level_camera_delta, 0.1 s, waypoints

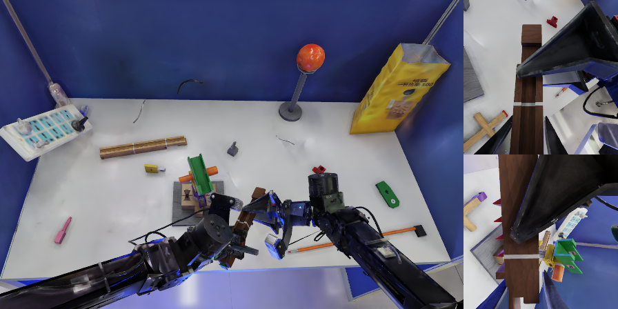R 100 694 285, -90 41 13, -39 -91 17, 26. L 74 690 240, 57 63 52, 82 -42 -40, 26. Camera 853, 7 84 54, 100 -8 0

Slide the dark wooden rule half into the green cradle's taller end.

R500500500500499500513 L501499500501501500489
